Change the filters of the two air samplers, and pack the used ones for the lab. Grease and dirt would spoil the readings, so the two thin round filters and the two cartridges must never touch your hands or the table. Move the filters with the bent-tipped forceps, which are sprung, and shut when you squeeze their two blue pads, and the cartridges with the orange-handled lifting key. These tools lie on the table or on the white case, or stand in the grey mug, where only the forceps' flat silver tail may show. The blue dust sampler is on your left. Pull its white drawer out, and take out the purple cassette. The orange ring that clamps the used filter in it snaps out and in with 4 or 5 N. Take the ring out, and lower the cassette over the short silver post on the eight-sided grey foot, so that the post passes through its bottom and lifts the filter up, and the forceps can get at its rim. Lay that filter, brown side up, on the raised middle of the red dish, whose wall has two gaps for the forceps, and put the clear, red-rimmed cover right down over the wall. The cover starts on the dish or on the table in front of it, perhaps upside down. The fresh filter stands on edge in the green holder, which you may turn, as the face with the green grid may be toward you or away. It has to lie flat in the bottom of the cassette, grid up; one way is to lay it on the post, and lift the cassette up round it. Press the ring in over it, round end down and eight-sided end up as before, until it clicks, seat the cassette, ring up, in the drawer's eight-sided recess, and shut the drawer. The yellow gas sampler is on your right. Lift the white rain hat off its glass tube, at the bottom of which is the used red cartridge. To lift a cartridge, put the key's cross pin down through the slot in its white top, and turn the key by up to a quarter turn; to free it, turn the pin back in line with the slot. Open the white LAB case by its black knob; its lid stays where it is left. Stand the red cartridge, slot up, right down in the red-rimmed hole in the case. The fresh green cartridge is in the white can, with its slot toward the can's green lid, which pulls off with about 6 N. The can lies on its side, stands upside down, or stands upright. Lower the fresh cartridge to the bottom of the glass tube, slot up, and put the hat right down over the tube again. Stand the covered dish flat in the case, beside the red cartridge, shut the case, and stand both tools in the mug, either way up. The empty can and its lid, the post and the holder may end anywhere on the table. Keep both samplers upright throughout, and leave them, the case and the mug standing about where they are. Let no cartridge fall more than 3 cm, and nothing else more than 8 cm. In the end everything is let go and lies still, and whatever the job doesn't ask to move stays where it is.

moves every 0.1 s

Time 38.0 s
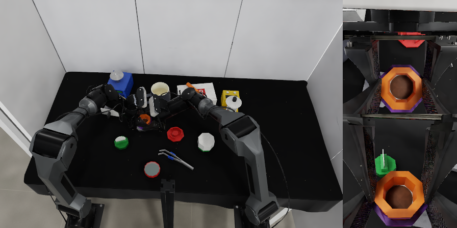C555 R470718393416553493487493599060 L476715394554584511513505401047

R503507502 L503478499
R503507501 L503476499503500498490
R503507501 L504474499503500497490
R503508502 L505473499503500497504
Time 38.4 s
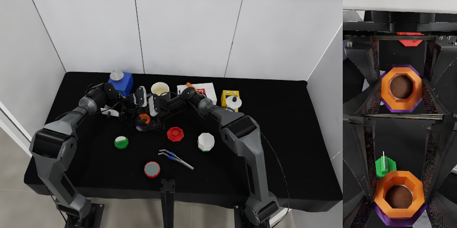C555 R469717392415553492487494599060 L475714393553584510513504401047

R503509502 L505471499504500497500
R503510502 L505473499504500497500
R504512502 L505475499504500496500
R504513502 L506476499504500496500
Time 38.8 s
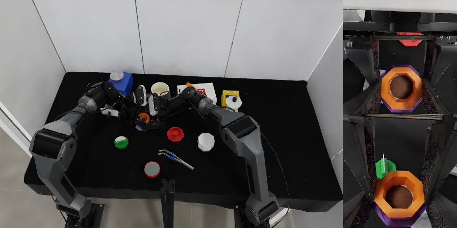C555 R469716392415552492487494599060 L475713393552585510513504401047

R504513502 L506477499504500496500
R504513502 L506476499504500496500
R504513502 L506476499504500496500
R505515502500500497490 L506479499504500496500
R505519502499500496490 L506484500503500497500
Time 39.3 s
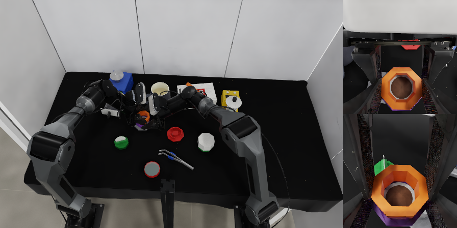C555 R469718393416554492487493599060 L476706393555582513513507401047

R504518502499500497490 L504492500
R501497501 L496515502497499503490
R498484500501500503490 L492522503496499504490
R497483499501500503490 L493521503497499504504
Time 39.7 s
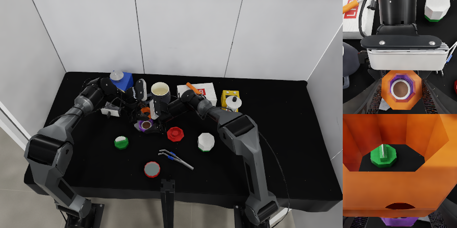C555 R471724393418557492487494599060 L478703392558581513513507401047

R497485499501500503490 L493516502498499504500
R497489499 L495509503
R498494499 L497503504501499501490
R499497499 L499501503
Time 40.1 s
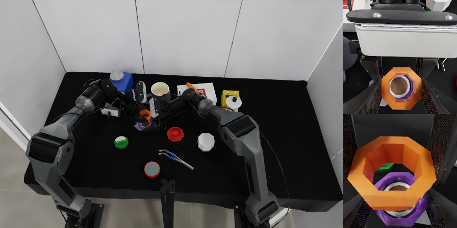C555 R470721393417555493488493599060 L477706393555582513513506401047

L500500501500500500504
hold
hold
L486501500500494500490
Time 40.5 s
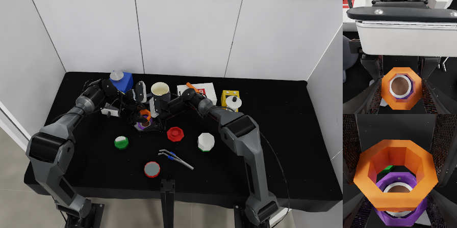C555 R470721393417555493487493599060 L476707393555582513514506401047

L471503501500488499504
L465503501500485499500
L462501502500483498490
L462501502500482498490
